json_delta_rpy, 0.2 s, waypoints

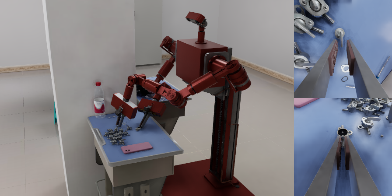R 370 16 18, 65 49 -58, 60 -80 0, 5. L 495 -33 24, 20 -25 -95, 48 -82 31, 14. Camera 943 1677 830, -32 -88 -34, -94 34 0

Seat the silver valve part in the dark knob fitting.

{"right": {"position": {"x": -0.7, "y": -0.1, "z": -0.9}, "rotation": {"roll": 0.0, "pitch": 0.2, "yaw": 0.0}, "grip": 0.01}, "left": {"position": {"x": -0.3, "y": 0.0, "z": -5.5}, "rotation": {"roll": 0.3, "pitch": 0.0, "yaw": 0.2}, "grip": 0.12}}
